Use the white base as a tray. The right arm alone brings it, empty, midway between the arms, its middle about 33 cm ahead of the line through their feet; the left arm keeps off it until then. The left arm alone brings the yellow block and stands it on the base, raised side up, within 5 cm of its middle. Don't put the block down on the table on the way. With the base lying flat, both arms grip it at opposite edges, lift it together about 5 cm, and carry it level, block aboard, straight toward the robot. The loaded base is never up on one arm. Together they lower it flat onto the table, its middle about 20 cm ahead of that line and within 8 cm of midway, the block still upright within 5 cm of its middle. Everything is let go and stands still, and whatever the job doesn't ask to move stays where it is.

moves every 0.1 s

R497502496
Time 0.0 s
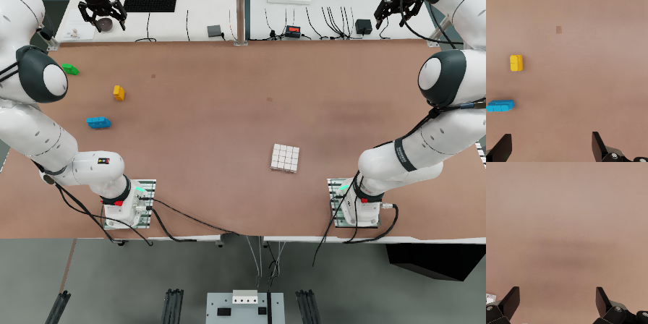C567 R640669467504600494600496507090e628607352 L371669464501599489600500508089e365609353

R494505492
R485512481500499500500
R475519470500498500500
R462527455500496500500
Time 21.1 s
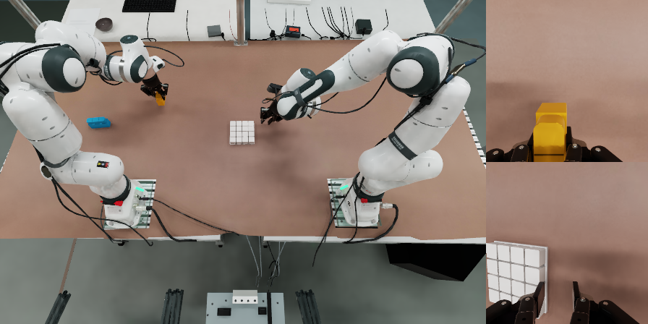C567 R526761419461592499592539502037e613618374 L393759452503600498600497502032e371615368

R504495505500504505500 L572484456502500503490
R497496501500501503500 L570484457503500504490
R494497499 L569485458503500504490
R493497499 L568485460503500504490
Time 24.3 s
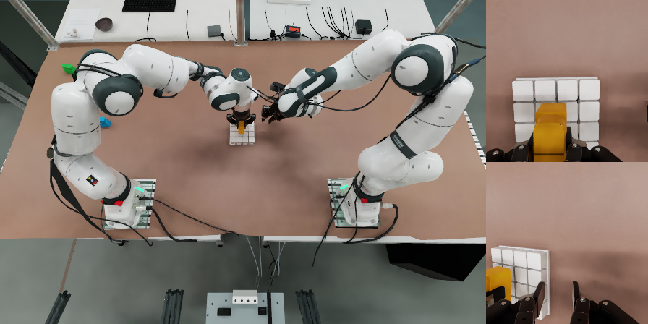C567 R526760420458591500591542500037e615618375 L495762412500600499600500500032e407629368

L498501498
hold
hold
hold
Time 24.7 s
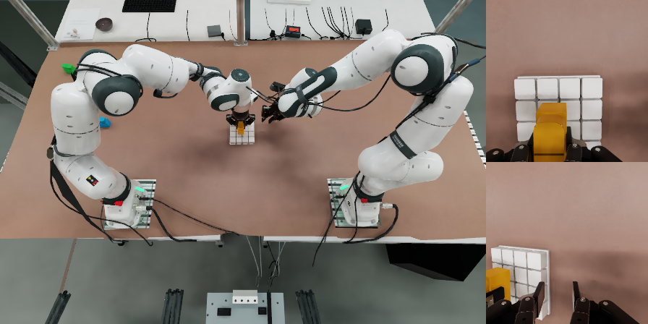C567 R526760420458591500591542500037e615618375 L495762411499600499600501500032e406629368

hold
hold
hold
hold
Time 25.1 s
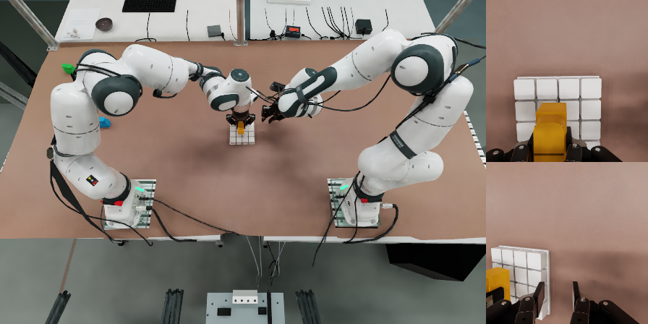C567 R526760420458591500591542500037e615618375 L495762411500600500600500500032e406629368

hold
L504503500
L506505500500499500490
L508509500
L509513500500497500490
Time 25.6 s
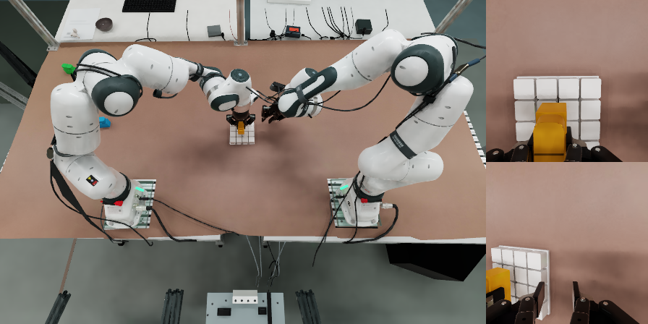C567 R526760420458591500591542500037e615618375 L495762411500600500600500501032e406629368

L508515500
L508518501
L507518501
L507518502
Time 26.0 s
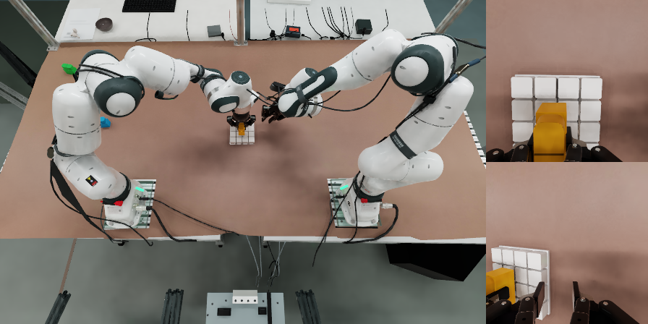C567 R526760420458591500591542500037e615618375 L496764411500600500600500503032e407630368

L507515502
L507512503
L507510503
L507509503
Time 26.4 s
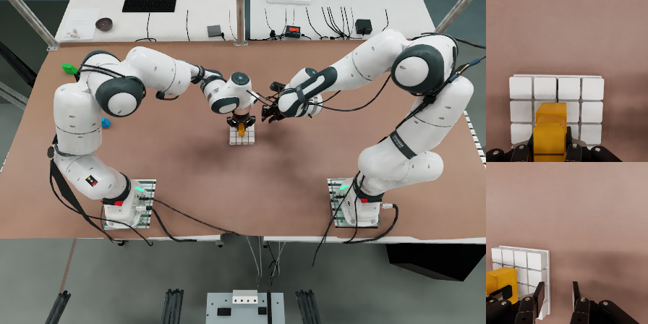C567 R526760420458591500591542500037e615618375 L496765411500600500600500503032e408630368

L507508503500501500540
L507508503500501500540
L507508503500500500540
L507506503500500500532
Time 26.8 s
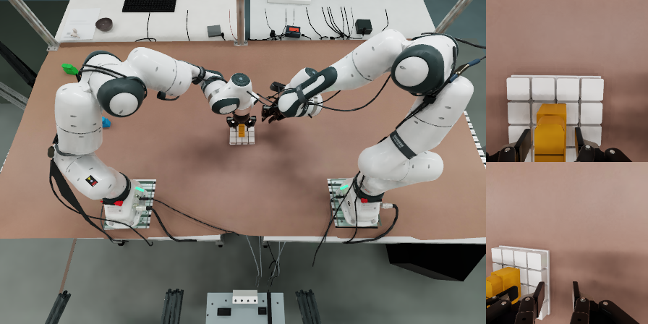C567 R526760420458591500591542500037e615618375 L496766411500600500600500503054e408631369

L506504503500500500518
L504502502500500500505
hold
L499498500
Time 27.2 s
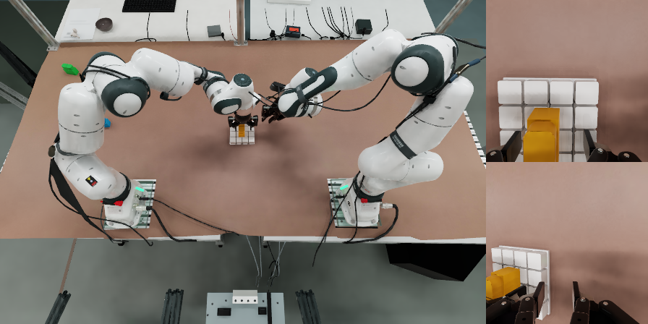C567 R526760420458591500591542500037e615618375 L498768411501600500600499503072e410633370

L498497499
L497498499
L497498499
L497498499
L497498499
L497498499
L497498499
L497498499
L498498499
L498497499
L498492499
L498488499
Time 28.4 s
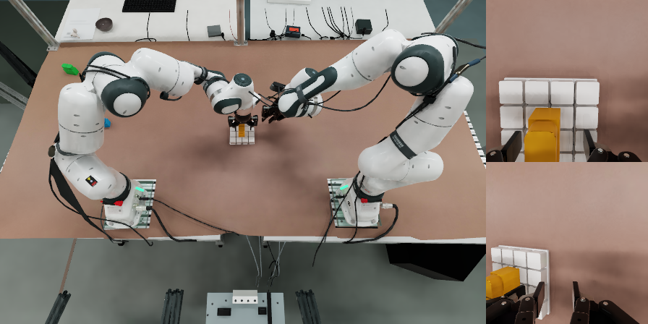C567 R526760420458591500591542500037e615618375 L498767412500600500600500503072e409632370

L499474499
L499462498
L498454497
L497450495498500498500
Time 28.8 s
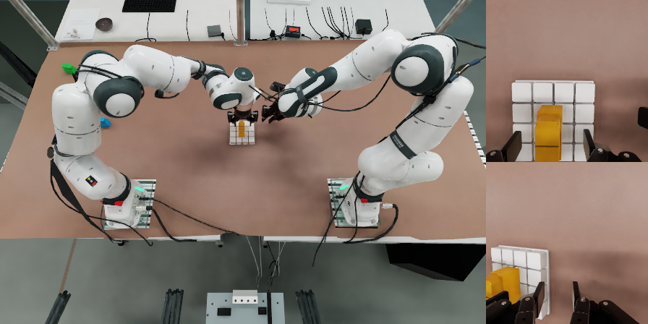C567 R526760420458591500591542500037e615618375 L497758413499600503600501503072e407628367

L487457494497500494495
L476467493496500490495
L456482492496502484485
L442492493497502478490
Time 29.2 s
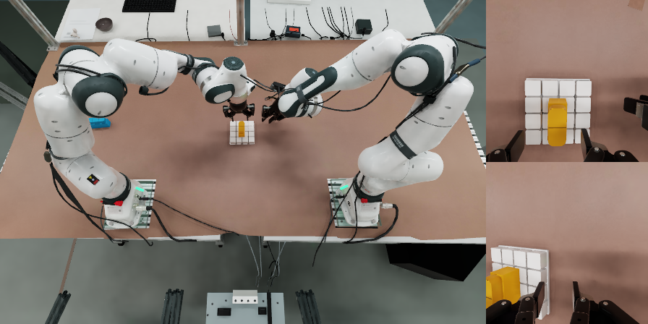C567 R526760420458591500591542500037e615618375 L493747413508600501600492503062e399621362

R495500496 L437500493498502477483
R490500493 L436504494500502479492
R481501486 L451512495502501483487
R472502481 L468518495503501485495
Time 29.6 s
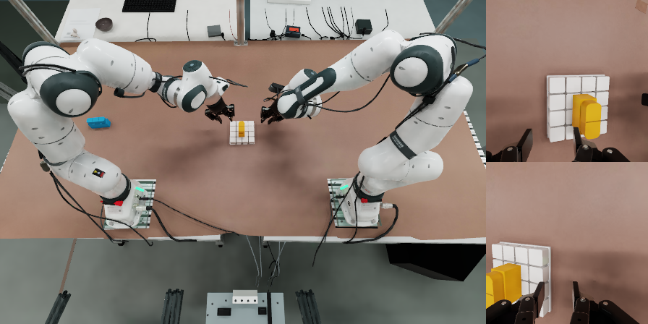C567 R524760418459591499591541501037e613618374 L477750412529596499596471502047e387614358

R466506480 L493531496502501486487
R463508483501501501500 L510542498502501485492
R465516491 L522550501501501489492
R467524498 L528556503499500492500
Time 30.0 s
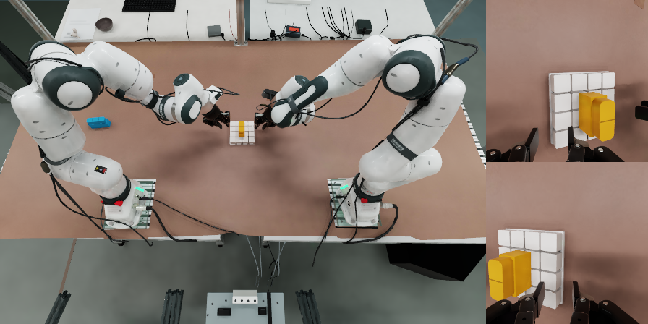C567 R516762411460592500591540502037e607619373 L476759410538592501592462500037e387617364

R472532504 L527551505498499494500
R474538506499502502500 L526543508499499495500
R478535506499502503500 L520531510500500497500
R481530505499502503500 L515522510
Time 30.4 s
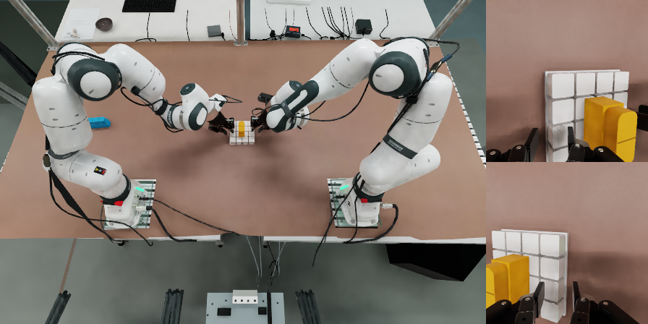C567 R513768411460592500592540502037e602623377 L481770409541591499591459502037e392625375

R484521504 L511513510
R487514504 L508507509502500498500
R489510504 L506504508503500498500
R490508503 L504504508502500498500
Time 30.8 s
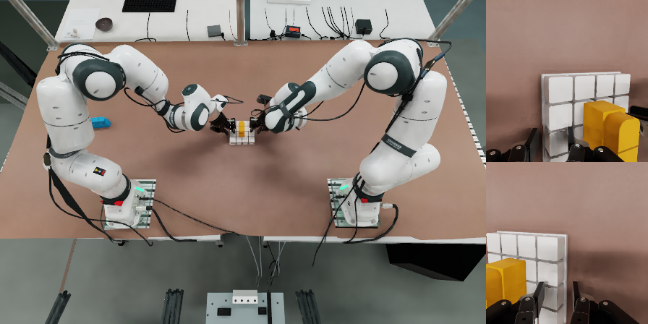C567 R511771412459591499591541501037e601626380 L482772410541591499591459502037e393627376

R490508503 L504505507
R490508502 L504505506
R491508502 L504505506
R493507501 L503504504
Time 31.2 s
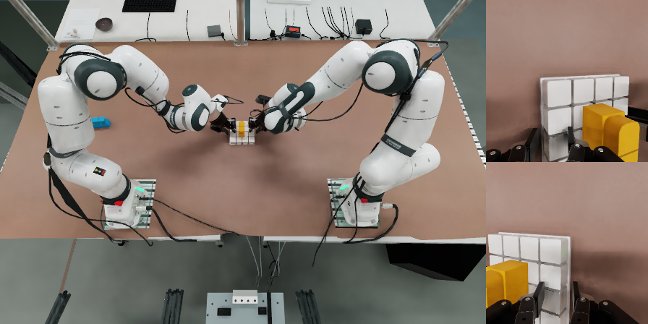C567 R510773412458591500591542501037e600628381 L483773411541591500591459500037e394628377

R496505501 L502503503
R498502501 L501501502
hold
R501497500 L499498501
